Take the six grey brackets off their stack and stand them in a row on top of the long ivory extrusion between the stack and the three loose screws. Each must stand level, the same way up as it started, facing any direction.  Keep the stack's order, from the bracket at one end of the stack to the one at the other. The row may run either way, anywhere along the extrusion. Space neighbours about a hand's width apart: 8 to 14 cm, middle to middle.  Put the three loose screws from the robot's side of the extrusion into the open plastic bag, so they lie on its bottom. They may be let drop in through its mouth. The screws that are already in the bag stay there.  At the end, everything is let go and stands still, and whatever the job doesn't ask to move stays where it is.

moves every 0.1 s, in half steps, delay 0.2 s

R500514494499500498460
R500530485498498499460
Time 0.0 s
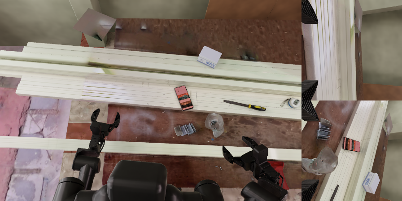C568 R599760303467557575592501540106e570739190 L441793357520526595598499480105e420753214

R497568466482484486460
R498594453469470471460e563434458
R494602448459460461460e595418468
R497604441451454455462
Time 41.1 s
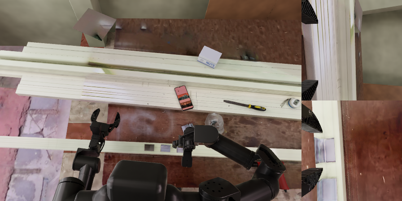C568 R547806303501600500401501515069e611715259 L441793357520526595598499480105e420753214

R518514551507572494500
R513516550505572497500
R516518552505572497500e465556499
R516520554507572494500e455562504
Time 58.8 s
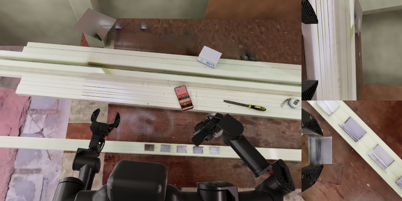C568 R575804320497600501431498573057e614715247 L441793357520526595598499480105e420753214

R628496437498432494490
R636498460497440497490
R618510483499462498490
R598522495501482498490
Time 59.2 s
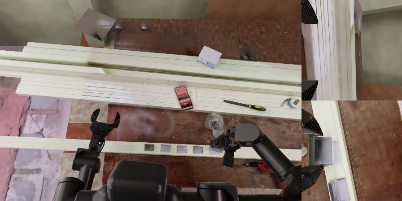C568 R597804301499600500403499524057e622693243 L441793357520526595598499480105e420753214

R552532494500492500490
R523536492e495534497
R501528496
R497518497
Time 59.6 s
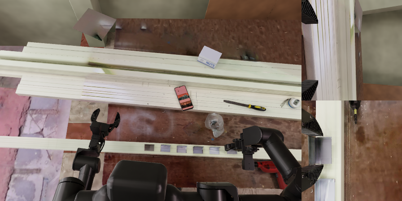C568 R618809299501600500400501504057e622692243 L441793357520526595598499480105e420753214

R496510501
R496506501
R496502501
R497500503
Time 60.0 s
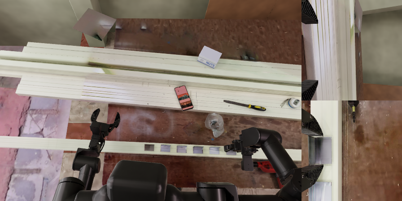C568 R619812298501600500400501504057e622696242 L441793357520526595598499480105e420753214

R497500503
R494500502
R494500502
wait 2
R499500502500500500514
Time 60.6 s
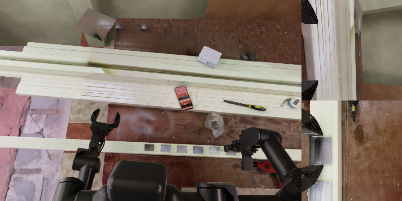C568 R619812298500600500400500504057e622697242 L441793357520526595598499480105e420753214

R498498501500500500514
R500498500500500500512
R502496499500500500505
R502480499
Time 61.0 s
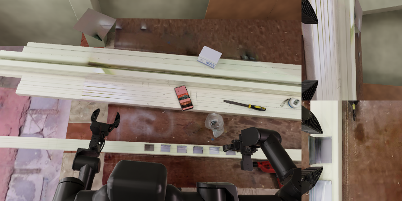C568 R618812298500600500400500504067e622697242 L441793357520526595598499480105e420753214

R502464499
R504436501
R504416499
R508432500
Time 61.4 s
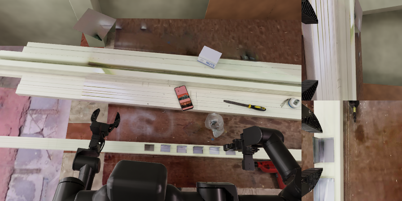C568 R618807298499600500400499505069e622692242 L441793357520526595598499480105e420753214

R506460498
R498484494
R501496496
hold
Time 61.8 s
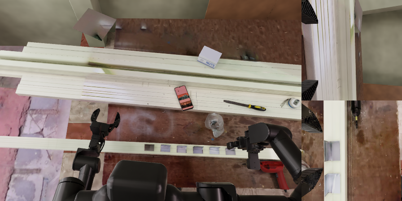C568 R618795299500600500400500504069e623680242 L441793357520526595598499480105e420753214

hold
hold
hold
hold
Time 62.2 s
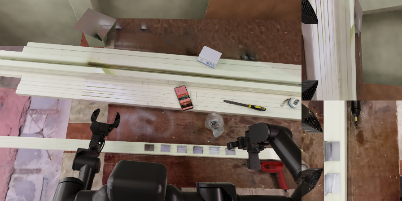C568 R618795299500600500400500504069e623679242 L441793357520526595598499480105e420753214

hold
hold
hold
hold
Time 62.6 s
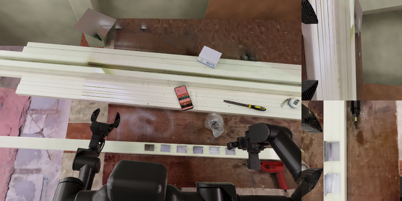C568 R618795298500600500400500504069e623679242 L441793357520526595598499480105e420753214

hold
hold
hold
hold
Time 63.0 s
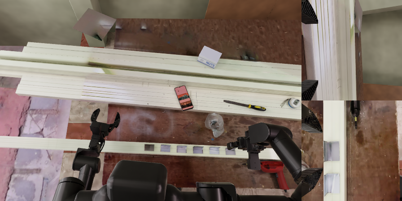C568 R618795298500600500400500504069e623679242 L441793357520526595598499480105e420753214

done
